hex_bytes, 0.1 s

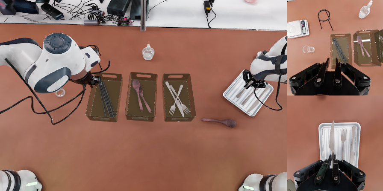R 582 894 511, 0 100 0, 72 1 -70, 12. L -231 742 423, -3 98 21, 99 5 -9, 27. Camera 961, 2 89 45, 100 -2 0

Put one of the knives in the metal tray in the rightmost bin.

7FF805809800800800FF27F876E7C87E97C5833B2D
